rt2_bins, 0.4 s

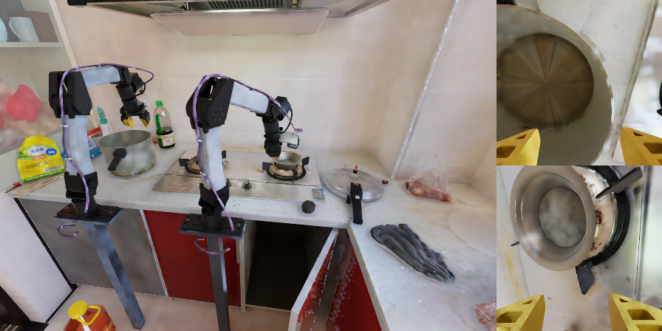R 330 -423 152, 46 -16 -87, -88 6 -48, 43. L 393 226 217, 24 2 -97, 19 -98 2, 56. Camera -529 -425 542, 87 12 -48, 14 -99 0

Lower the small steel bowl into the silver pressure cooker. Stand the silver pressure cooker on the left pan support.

0 130 120 120 136 123 110 141 137 112 120 131 126 136 103
